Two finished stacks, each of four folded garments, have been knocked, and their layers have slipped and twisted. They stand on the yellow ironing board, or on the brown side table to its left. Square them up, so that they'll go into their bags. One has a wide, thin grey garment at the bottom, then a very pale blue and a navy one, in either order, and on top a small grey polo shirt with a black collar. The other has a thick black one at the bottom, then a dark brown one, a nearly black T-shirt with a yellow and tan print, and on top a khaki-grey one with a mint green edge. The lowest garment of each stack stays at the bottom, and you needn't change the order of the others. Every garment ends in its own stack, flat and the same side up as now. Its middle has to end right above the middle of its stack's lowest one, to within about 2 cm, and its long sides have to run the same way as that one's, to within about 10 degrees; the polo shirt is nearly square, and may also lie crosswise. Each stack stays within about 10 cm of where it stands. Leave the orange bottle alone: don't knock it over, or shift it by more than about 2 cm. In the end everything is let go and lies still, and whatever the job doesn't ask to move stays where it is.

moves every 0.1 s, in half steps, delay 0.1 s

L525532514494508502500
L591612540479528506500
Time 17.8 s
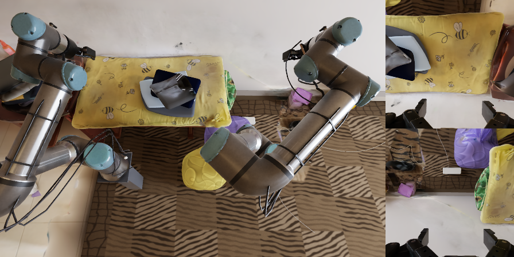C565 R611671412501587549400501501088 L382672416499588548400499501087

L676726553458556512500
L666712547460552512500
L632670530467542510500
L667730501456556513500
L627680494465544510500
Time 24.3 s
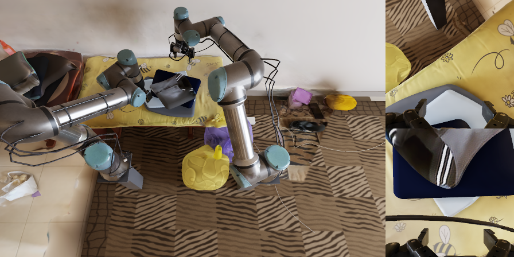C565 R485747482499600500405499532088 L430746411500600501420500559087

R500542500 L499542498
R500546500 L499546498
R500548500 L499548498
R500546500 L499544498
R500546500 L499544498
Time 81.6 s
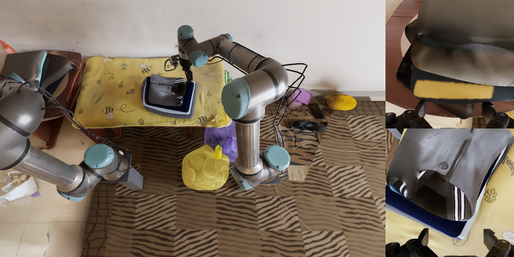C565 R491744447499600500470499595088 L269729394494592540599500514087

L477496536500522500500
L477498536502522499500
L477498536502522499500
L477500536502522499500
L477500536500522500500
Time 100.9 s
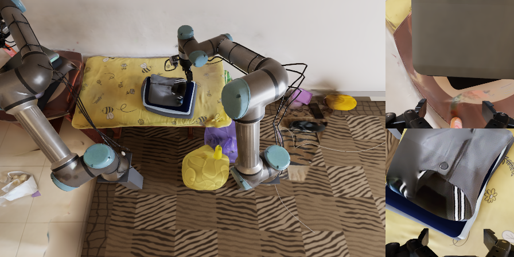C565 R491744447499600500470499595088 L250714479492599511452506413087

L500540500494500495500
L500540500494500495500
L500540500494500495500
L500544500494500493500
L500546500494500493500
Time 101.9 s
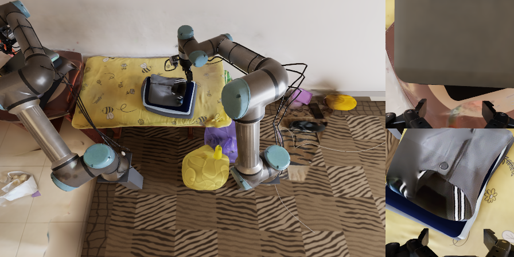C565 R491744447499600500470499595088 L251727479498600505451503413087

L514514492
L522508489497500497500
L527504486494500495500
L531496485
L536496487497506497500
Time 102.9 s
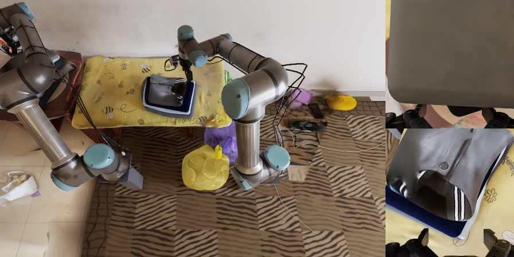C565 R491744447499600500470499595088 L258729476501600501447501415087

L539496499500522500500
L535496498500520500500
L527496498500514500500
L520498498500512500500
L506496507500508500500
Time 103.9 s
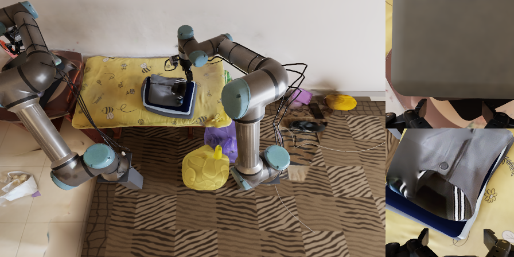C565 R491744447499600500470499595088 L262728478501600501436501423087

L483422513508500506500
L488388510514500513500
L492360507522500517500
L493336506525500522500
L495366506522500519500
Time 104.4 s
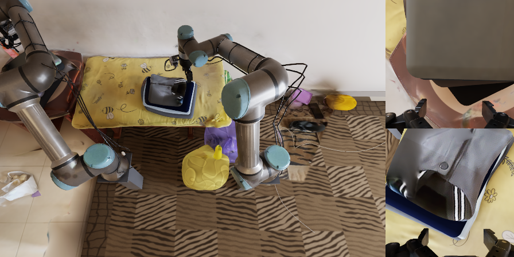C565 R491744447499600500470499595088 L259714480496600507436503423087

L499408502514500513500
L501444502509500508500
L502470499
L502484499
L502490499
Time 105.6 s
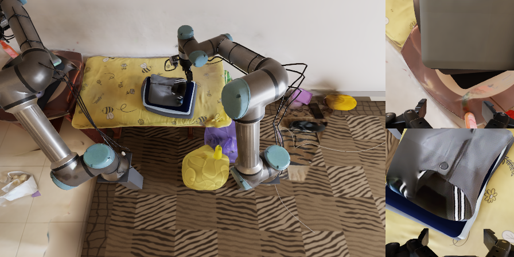C565 R491744447499600500470499595088 L259702480490599513436504424087

L538506510492528507500
L563506515486546510500
L589502518481564514500
L609502518476580517500
L626502517472592519500
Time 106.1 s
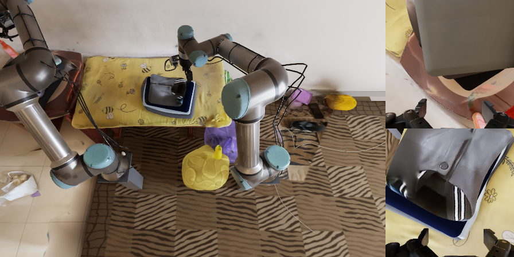C565 R491744447499600500470499595088 L266702482488599510424498435087

L637502514468602520500
L643502510466608520500
L643502506466608520500
L638502501466606518500
L626502496468600518500
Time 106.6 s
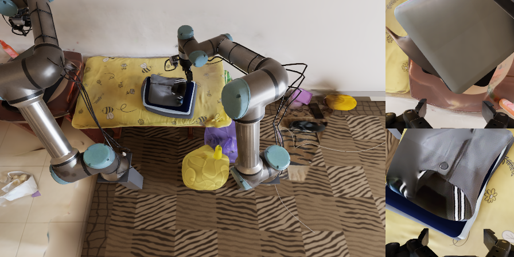C565 R491744447499600500470499595088 L286703484481598502403482483087

L610502493469588515500
L591502492475574514500
L567502493480554510500
L542500494487536506500
L524500495493520504500
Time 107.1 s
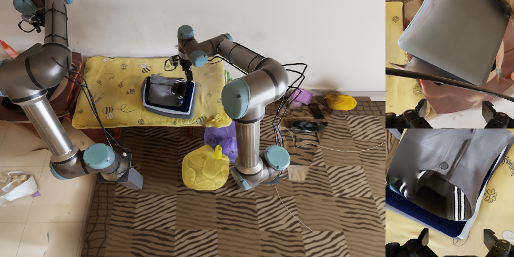C565 R491744447499600500470499595088 L302703484474596498407475528087

L512500497496512501500
L506500498
hold
hold
hold
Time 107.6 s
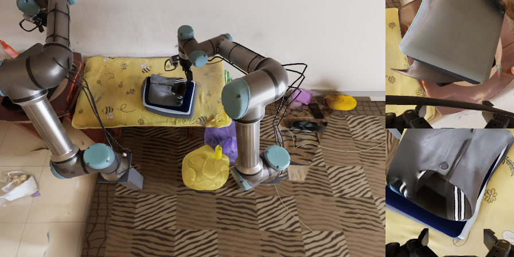C565 R491744447499600500470499595088 L304703483473596497410475535087

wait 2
L500512500498498499500
L499524498493498498500
L499536498491498496500
L499538498491498496500
L499542498491498496500
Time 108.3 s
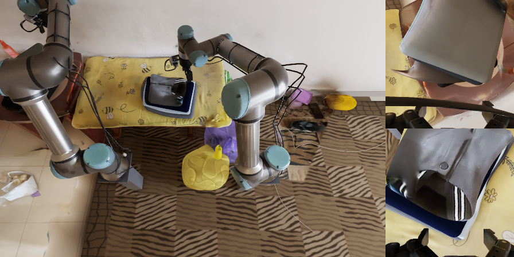C565 R491744447499600500470499595088 L304705483473596495410477536087

L499544498493498496500
L499548498493498496500
L498550499492498494500
L498542499493500496500
L498544499493500496500
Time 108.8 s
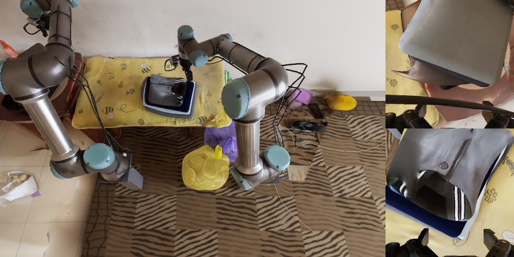C565 R491744447499600500470499595088 L305712483476597491409480536087

L498544499493500496500
L498546501493500496500
L499550498491500496500
L499542498493500498500
L499542498493500496500
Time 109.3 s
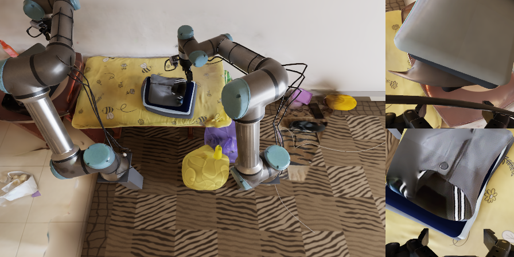C565 R491744447499600500470499595088 L304717483477597488409483537087

L499544498493500496500
L498548499493500496500
L498552499493498496500
L498542499493498498500
L499542498493498496500
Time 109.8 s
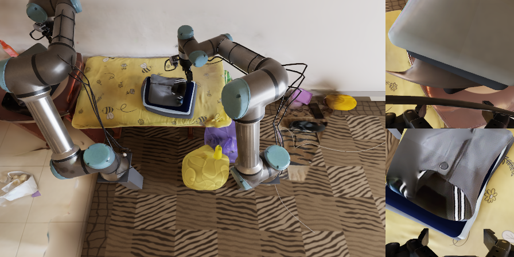C565 R491744447499600500470499595088 L305723483479597485408486538087

L499544498493500496500
L499548498493500496500
L498550501493500496500
L498540501493500498500
L498540501493500498500
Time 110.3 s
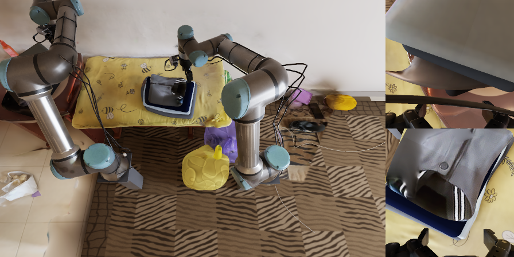C565 R491744447499600500470499595088 L305730483481596481408489538087

L498542499493500496500
L498544499493500496500
L498548499493500496500
L498540499495500497500
L498538499493498496500
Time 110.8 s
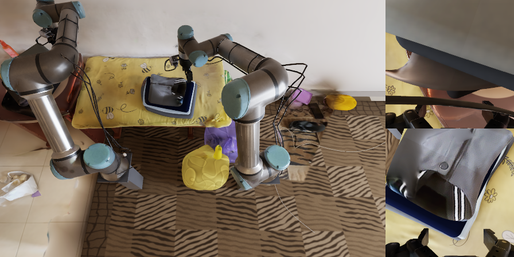C565 R491744447499600500470499595088 L305735483482596478408492538087

L498536499493498496500
L496532495493498496500
L496526493493500496500
L494518485493500496500
L489512478493500496500
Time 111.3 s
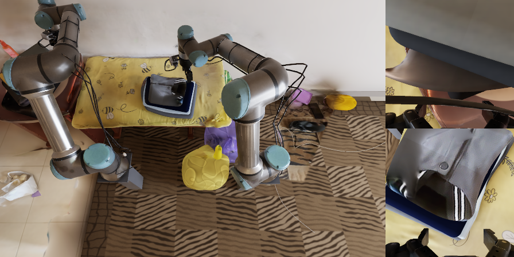C565 R491744447499600500470499595088 L304740482484596475408495538087

L488508472491500496500
L486506467490500495500
L484506467493500496500
L484504467
L486504475
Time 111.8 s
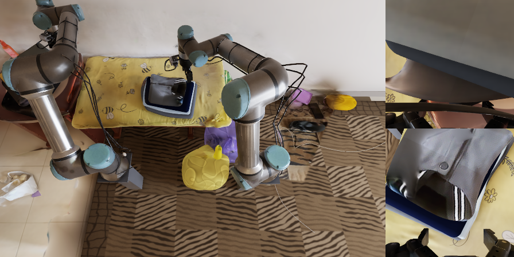C565 R491744447499600500470499595088 L303741478486595471408499539087

L488502472
L486500475
L487500477
L487500477
L487500479
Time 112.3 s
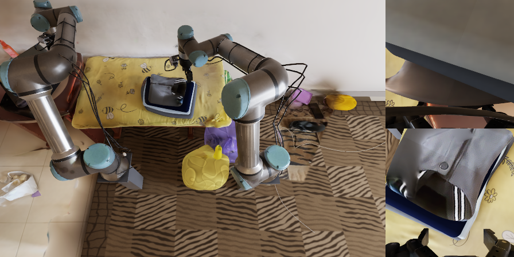C565 R491744447499600500470499595088 L301741474487595470408500539087

L488500481
L489500482
L491498484
L492498486
L492498486
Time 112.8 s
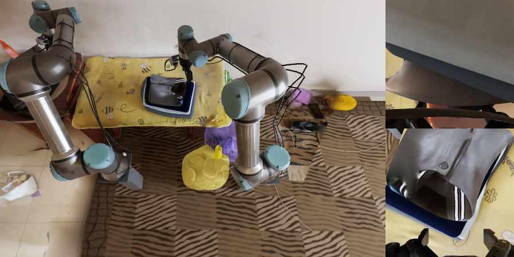C565 R491744447499600500470499595088 L300741472487595470408500539087

L492500488
L492500488
L493500490
L493500490
L493500490
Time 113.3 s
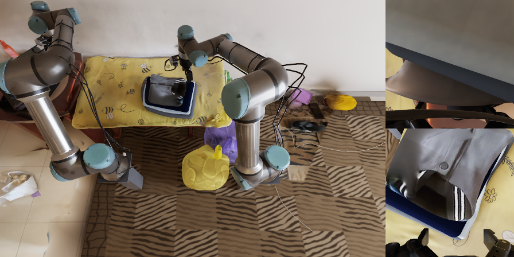C565 R491744447499600500470499595088 L300741470487595470408500539087

L493500492
L493500492
L493500492
L493500490
L493500490
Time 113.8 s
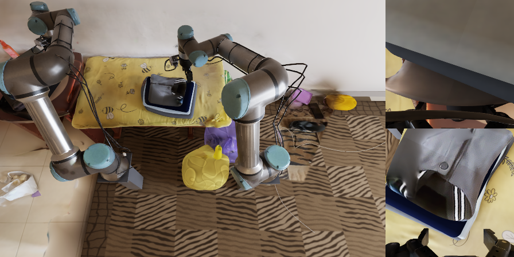C565 R491744447499600500470499595088 L299741469487595470408500539087

L493500490
L493500490
L493500492
L493498492
L494498493
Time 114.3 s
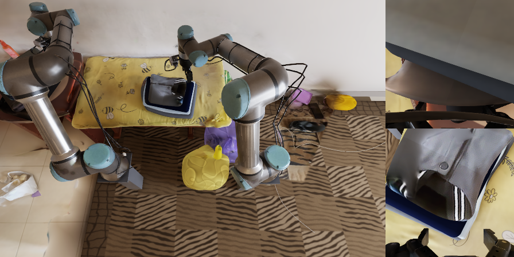C565 R491744447499600500470499595088 L299741468487595470408500539087

L494498495
L495498497
L495500497
L497500497
hold
hold
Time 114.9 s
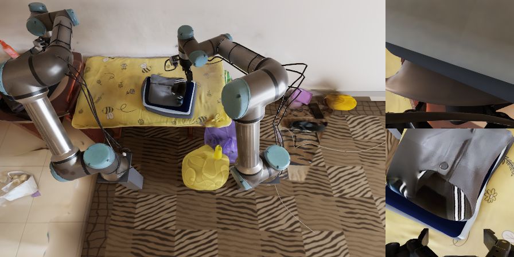C565 R491744447499600500470499595088 L298741468487595470408500539087

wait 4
L500504500489500505500
L500508500478500511500
L498510499470500513500
L499514498465500515500
L498510494472500512500
L498506492479500508500
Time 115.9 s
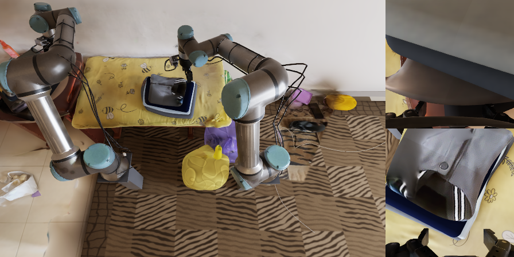C565 R491744447499600500470499595088 L297742467483590460408499538087

L495504491489500505500
L496502493494500502500
L496502493
L495500491
L495500489
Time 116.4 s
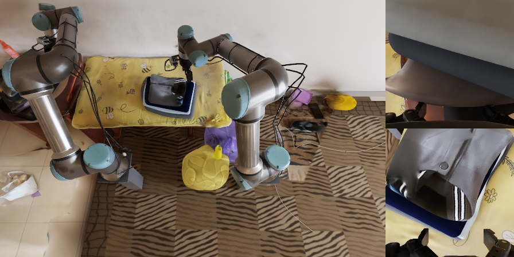C565 R491744447499600500470499595088 L297742466480587455408499539087

L495500489
L497498488
L495498491
L496498493
L496498493
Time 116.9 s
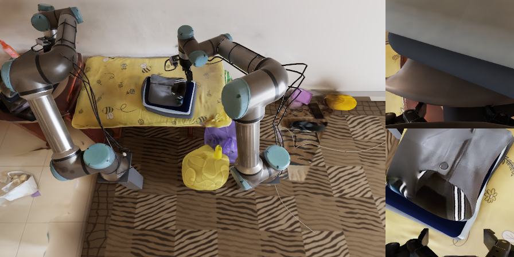C565 R491744447499600500470499595088 L296742464480587454408499538087

L496498493
L496498493
L496498493
L496498493
L498496492
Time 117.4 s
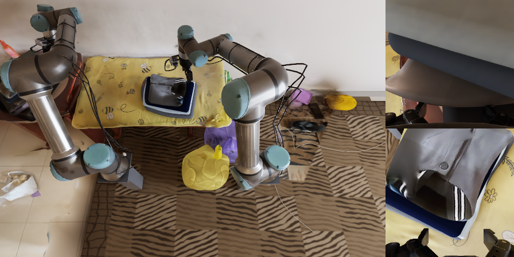C565 R491744447499600500470499595088 L296742463480587454408499538087

L498496492
L498496492
L496498495
L497498497
hold
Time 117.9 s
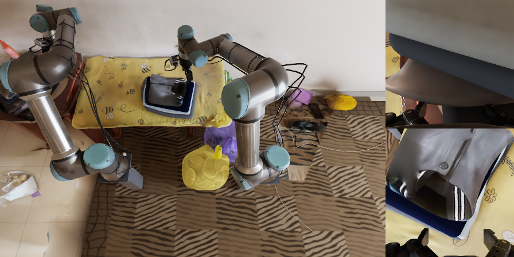C565 R491744447499600500470499595088 L295742462480587454408499538087

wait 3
L498498494
L497498490
L497498490
L497500490
L501500504
L507498517
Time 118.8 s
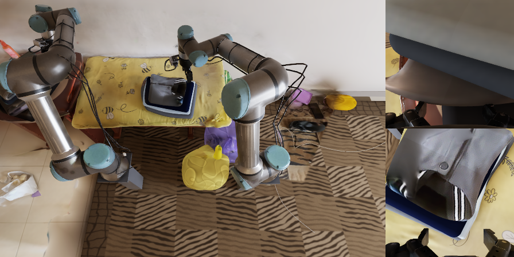C565 R491744447499600500470499595088 L295741461480587454408499538087

L512498528
L516498535
L516486535
L515468531
L511426524507500504500
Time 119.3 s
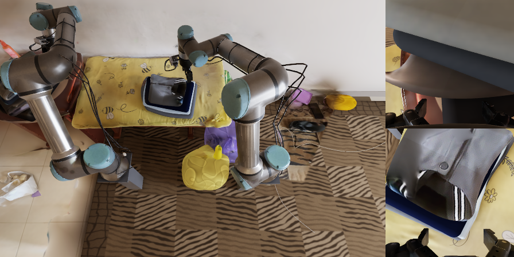C565 R491744447499600500470499595088 L296739464480587455408499539087

L509388516515500510500
L506356513521500515500
L505330509528500519500
L505320509531500520500
L504316507531500522500
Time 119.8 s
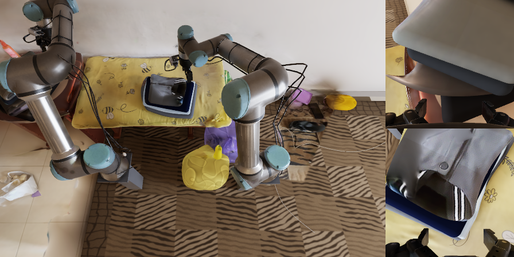C565 R491744447499600500470499595088 L296723466476589461408491538087

L504360507525500515500
L504404505518500511500
L504444505510500505500
L503472503505500503500
L503486503
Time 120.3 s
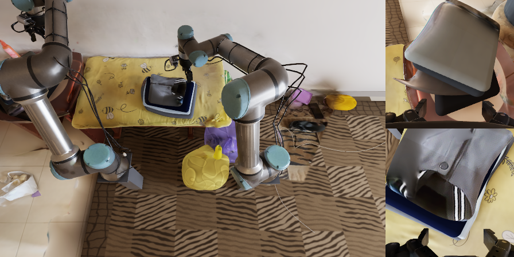C565 R491744447499600500470499595088 L297704467469591472409480537087

L503494503
L503498503
hold
hold
hold
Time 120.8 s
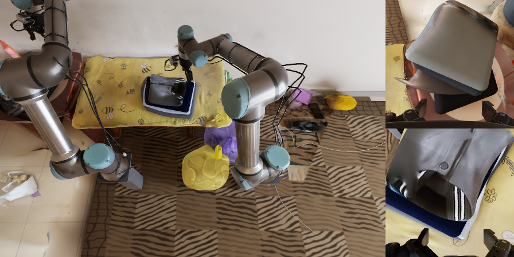C565 R491744447499600500470499595088 L297702467468591472409479536087

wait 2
L499502498
L499502498499504498500
L501500496499510498500
L500498492501516496500
L500492487500524494500
L501488483502532493500
L504486478502540491500
L505486476502546491500
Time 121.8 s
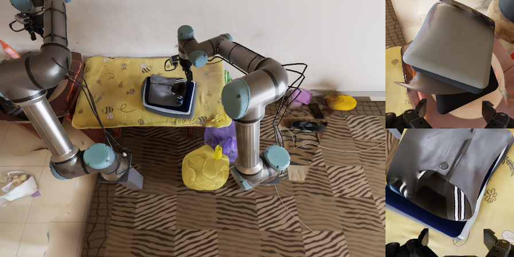C565 R491744447499600500470499595088 L297702466468592476413482547087

L506484471502552491500
L509484466502558491500
L509484460502564491500
L510484455502568493500
L511486451502572493500
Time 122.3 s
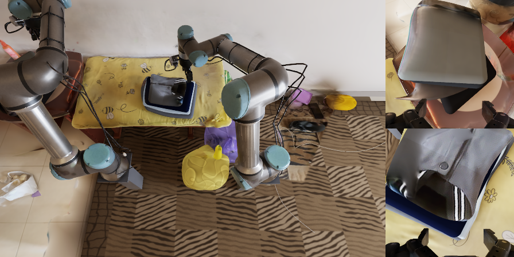C565 R491744447499600500470499595088 L299701462467593485428485567087

L513488446501576496500
L514490442501580498500
L517492437501582502500
L518494432499584504500
L519496430500584508500
